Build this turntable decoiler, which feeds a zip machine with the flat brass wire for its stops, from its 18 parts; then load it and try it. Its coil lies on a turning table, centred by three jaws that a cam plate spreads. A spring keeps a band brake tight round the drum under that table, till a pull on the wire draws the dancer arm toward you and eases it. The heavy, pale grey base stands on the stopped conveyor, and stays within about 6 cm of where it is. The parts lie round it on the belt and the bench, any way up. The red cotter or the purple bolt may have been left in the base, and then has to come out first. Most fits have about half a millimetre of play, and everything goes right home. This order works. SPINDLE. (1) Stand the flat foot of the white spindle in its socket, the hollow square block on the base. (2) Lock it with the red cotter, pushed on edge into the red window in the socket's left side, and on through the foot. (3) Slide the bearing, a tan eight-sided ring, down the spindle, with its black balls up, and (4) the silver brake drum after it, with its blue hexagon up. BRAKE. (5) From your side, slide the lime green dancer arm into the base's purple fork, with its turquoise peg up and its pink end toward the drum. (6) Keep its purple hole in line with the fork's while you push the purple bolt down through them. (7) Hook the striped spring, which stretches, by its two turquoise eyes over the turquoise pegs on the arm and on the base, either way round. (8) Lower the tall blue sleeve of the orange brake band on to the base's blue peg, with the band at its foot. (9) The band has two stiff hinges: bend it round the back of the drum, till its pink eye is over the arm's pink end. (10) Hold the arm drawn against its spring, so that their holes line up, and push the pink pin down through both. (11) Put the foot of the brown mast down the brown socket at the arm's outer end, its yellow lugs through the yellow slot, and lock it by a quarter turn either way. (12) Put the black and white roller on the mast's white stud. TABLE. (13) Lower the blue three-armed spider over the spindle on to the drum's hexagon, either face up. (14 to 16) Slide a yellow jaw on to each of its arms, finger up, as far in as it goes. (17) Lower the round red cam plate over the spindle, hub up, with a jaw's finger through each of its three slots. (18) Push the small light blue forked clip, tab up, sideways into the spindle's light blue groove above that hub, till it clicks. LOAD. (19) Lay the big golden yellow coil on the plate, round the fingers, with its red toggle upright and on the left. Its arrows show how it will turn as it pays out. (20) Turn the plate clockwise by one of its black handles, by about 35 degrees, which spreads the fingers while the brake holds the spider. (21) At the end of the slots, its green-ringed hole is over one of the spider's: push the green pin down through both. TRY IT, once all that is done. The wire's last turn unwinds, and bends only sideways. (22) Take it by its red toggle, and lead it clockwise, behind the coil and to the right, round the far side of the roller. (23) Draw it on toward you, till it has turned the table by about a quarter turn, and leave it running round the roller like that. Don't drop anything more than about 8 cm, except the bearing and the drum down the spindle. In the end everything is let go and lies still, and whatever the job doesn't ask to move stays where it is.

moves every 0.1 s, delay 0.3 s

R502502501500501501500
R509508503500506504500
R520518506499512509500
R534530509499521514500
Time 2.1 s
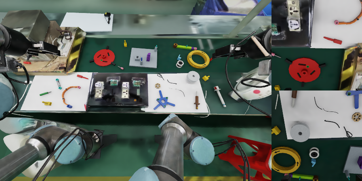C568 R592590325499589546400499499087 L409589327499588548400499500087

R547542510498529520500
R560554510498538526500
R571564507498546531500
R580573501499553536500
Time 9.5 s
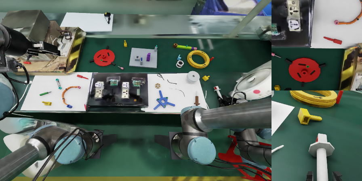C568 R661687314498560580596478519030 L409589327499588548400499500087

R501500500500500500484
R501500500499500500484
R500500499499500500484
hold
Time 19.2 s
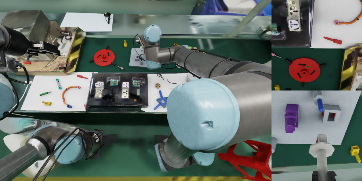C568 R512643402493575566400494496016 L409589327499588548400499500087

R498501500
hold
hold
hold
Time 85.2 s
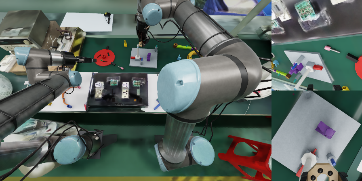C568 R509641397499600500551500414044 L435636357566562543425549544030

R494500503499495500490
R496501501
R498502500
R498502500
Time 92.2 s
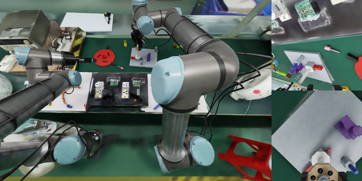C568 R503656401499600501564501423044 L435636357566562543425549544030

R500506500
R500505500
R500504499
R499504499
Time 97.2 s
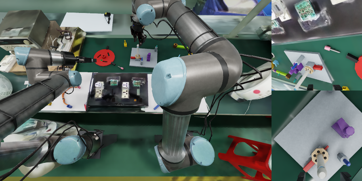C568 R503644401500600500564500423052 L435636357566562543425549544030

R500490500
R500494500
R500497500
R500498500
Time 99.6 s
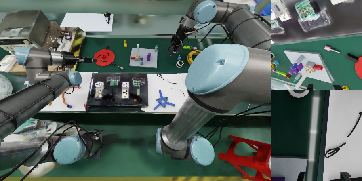C568 R564647378471593476505476403052 L435636357566562543425549544030

R569503399478562526500
R558500401478564528500
R545498409480563529500
R533497420482560528500
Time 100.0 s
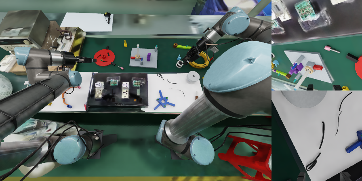C568 R584648359448582477472458413052 L435636357566562543425549544030

R524496432484555527500
R517496445487550525500
R511496457489543522500
R508496468492535519500
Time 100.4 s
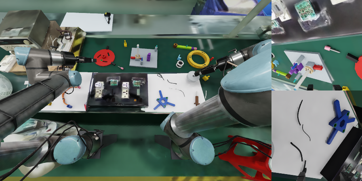C568 R597648336424565498446436445052 L435636357566562543425549544030

R505497479494525514500
R503499487496516509500
R501500493498509505500
R500500496499505503500
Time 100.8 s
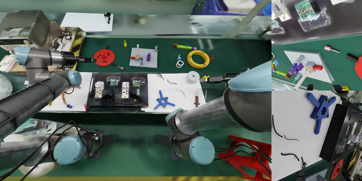C568 R601646325417551523444421473052 L435636357566562543425549544030

R500501498
hold
hold
hold
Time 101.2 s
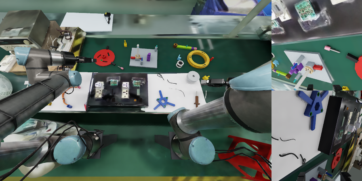C568 R601646322417547530446418480052 L435636357566562543425549544030

hold
hold
R504506505499503502500
R515520518497514508500
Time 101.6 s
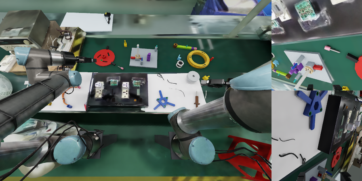C568 R601646322417546531447417481052 L435636357566562543425549544030

R531539532494529516500
R546556543491543525500
R557566546489551532500
R559565542489552534500
R550553531492543530500
R535536520495530522500
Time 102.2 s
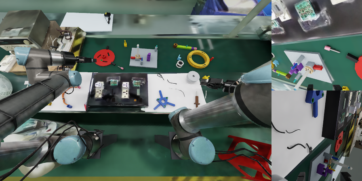C568 R607654329420539546454411495052 L435636357566562543425549544030

R522521511497518513500
R512511505499509507500
R506506502499504503500
R503503501
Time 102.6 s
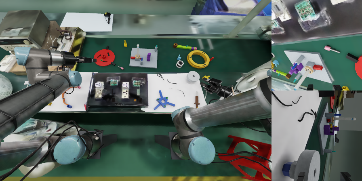C568 R619667337434525571480403515052 L435636357566562543425549544030

R501502501
hold
hold
hold
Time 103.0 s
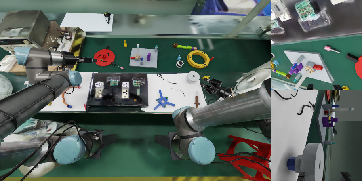C568 R621669338437523575485403517052 L435636357566562543425549544030

hold
R496503503500500500509
R494506506501500500509
R492508509501500500509
R491509510501500500509
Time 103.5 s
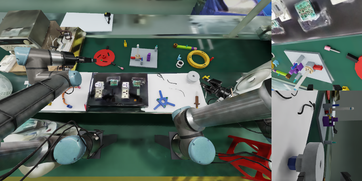C568 R622670338437523575485403517052 L435636357566562543425549544030

R491508510
R491507510
R492506510
R492505510
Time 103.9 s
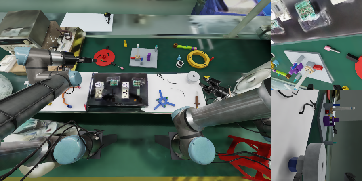C568 R620671340437522575485403516061 L435636357566562543425549544030

R493504509
R493503508
R494503507
R494503506
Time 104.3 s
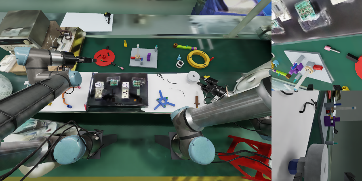C568 R618673342437522575485403516061 L435636357566562543425549544030

R495502506
R496502505
R496502505
R497501504
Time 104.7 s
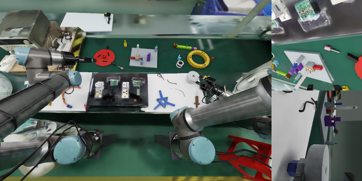C568 R616674344437522575485403516061 L435636357566562543425549544030

R497501504
R497501503
R497501503
R497501503
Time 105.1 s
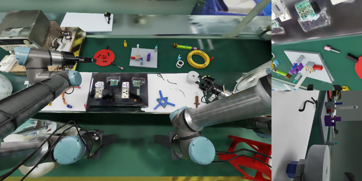C568 R615674345437522575485403516061 L435636357566562543425549544030

R497501503
R497501503
R497501503
R497501503
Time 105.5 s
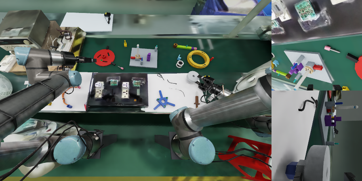C568 R615674346437522575485403516061 L435636357566562543425549544030

R498501503
R498501503
R498501503
R498500503500500500460
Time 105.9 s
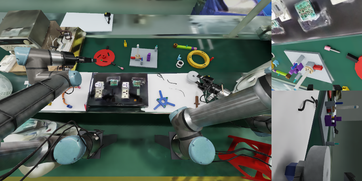C568 R614675347437522575485403516061 L435636357566562543425549544030

R499500502500500500460
R499500501500500500460
hold
R500500500500500500460
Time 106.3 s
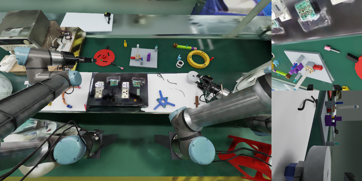C568 R614675348437522575485403516061 L435636357566562543425549544030

R500500500500500500464
R500500500500500500473
R500500500500500500473
R500500500500500500473
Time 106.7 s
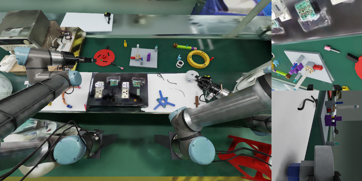C568 R613675348437522575485403516027 L435636357566562543425549544030

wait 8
R500494500
R500488500
R500483500
R500478500
R501476500
R501480500
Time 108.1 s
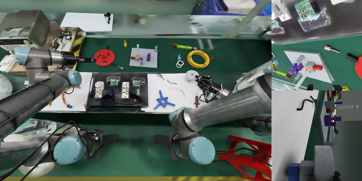C568 R613674348437522575485402516027 L435636357566562543425549544030

R501486500
R501491500
R501495500
R501497500
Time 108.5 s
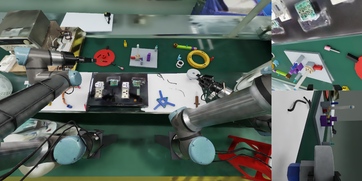C568 R613669348437522575485402516027 L435636357566562543425549544030

R501498500
hold
hold
hold
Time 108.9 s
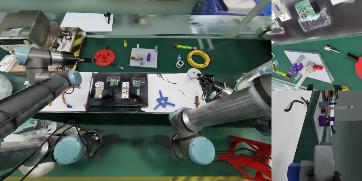C568 R613668348437522575485402516027 L435636357566562543425549544030

hold
R493498503502497495490
R474494509509487481490
R450487516519475464490
R429481521528465450490
R420478522534460445490
R429480518531464452490
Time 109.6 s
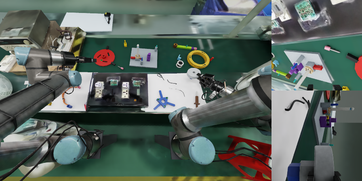C568 R611667349436524573479403513027 L435636357566562543425549544030

R448485512523473466490
R467491506514483480490
R482495503508491490490
R491498501504496495490
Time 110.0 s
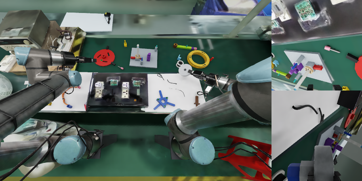C568 R595662353429536560442421479027 L435636357566562543425549544030

R496499501502498498490
R497500500
R498501500
hold
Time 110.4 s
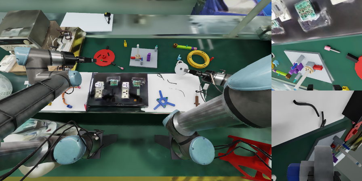C568 R589660354427540556436432465027 L435636357566562543425549544030

hold
hold
hold
R498500500501499499490
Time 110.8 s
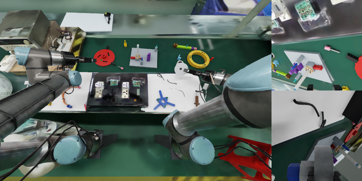C568 R588660355427540556436432464027 L435636357566562543425549544030

R490501502504495494490
R479501504510488486490
R465501507518480477490
R451500509526472468490
R438499511534465460490
R427497511542458455490
R418493511548452451490
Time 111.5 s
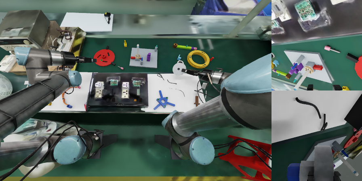C568 R584661355427543552433442454027 L435636357566562543425549544030

R411488510554448449490
R406482508558446448490
R402476504560445449490
R401471501561445451490
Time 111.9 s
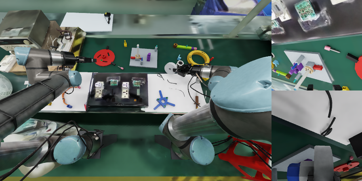C568 R567661358428554544441486420027 L435636357566562543425549544030

R403466496560447454490
R407463492558450459490
R414462489554455464490
R425464487548462470490
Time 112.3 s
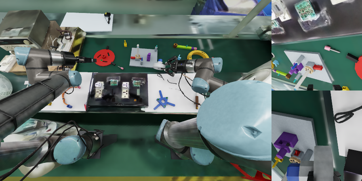C568 R544656359434563541489545412027 L435636357566562543425549544030

R438468487540469476490
R455475489529478483490
R471483492519486489490
R483489495511492494490
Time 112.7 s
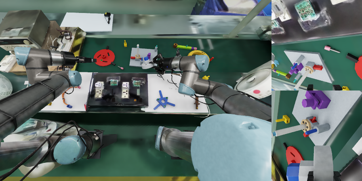C568 R523648357437564544537575446027 L435636357566562543425549544030

R492494497506496497490
R496496499503498498490
R498497500
R499498500
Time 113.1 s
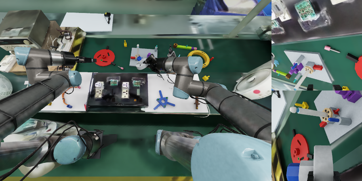C568 R514643355437562547552579467027 L435636357566562543425549544030

R500498500
R500498501
hold
hold
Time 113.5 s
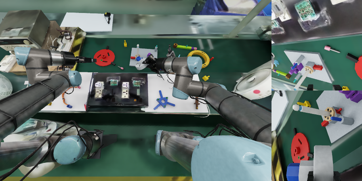C568 R514643354437562547553579469027 L435636357566562543425549544030

hold
hold
hold
hold
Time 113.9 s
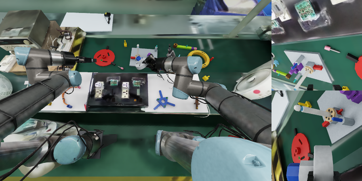C568 R514642354437562548554579469027 L435636357566562543425549544030

L501500502499500500500
L507500507496501500500
L516500514492502499500
L528500522487503499500
L540499528482504499500
L552499532477505500500
L563497534474506501500
L573496532470507503500
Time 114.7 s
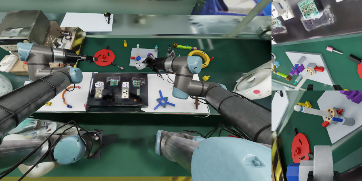C568 R514642355437562548554579469027 L438636359567564538426552542030

L582494528468507504500
L588492522467507506500
L591491514467507508500
L591489506467507509500
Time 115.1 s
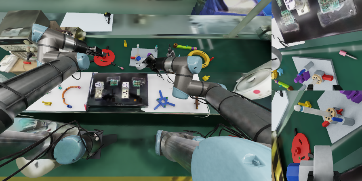C568 R514642354437562548554579469027 L452636368568570521428560534030

L588488498469507511500
L582487492471507512500
L574487487474507512500
L564487485478506511500
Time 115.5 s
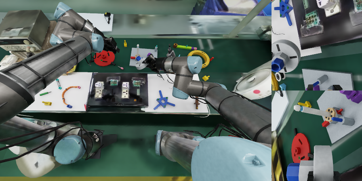C568 R514642354437562548554579469027 L473634372565576496426564521030

L552489485482505509500
L538492487487503507500
L524495491492502505500
L514497495495501503500
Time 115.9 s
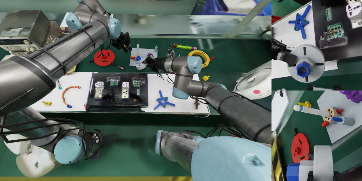C568 R514642354437562548554579469027 L492631370557579475421560511030

L507499497
L503500499
hold
hold
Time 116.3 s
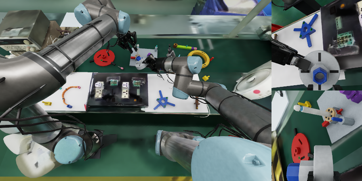C568 R514642354437562548554579469027 L499629368552579467419558508030

hold
hold
hold
hold
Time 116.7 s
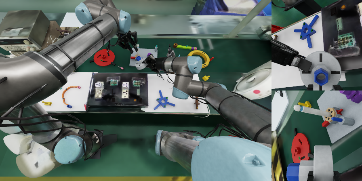C568 R514642354437562548554579469027 L499629367552579466418557507030

L503503497501500500509
L505507494501500500509
L507510492500500500509
L507511490500501500509
L507510490
L507510490
L506509491
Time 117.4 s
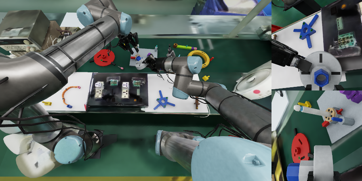C568 R514642354437562548554579469027 L500631367552579467418557507037

L506508492
L505507493
L505506494
L504505495
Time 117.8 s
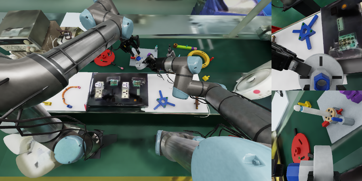C568 R514642354437562548554579469027 L502633364551579466418557508040

L504505495
L504504496
L504504496
L503504496
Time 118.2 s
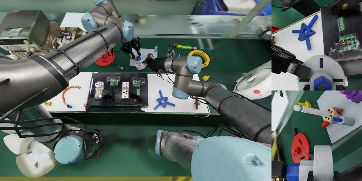C568 R514642354437562548554579469027 L503635363551579466418557508040

L503503497
L502503497
L502502497
L502502497
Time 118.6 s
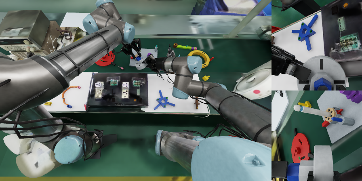C568 R514642354437562548554579469027 L504637362551579466418557508040

L502502497
L502502498
L502502498
L502502498
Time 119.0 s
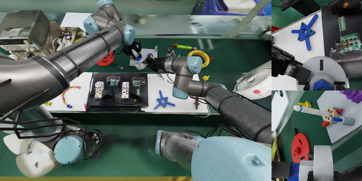C568 R514642354437562548554579469027 L505638362551579466418557508040

L502502498
L502502497
L502502497
L502502498
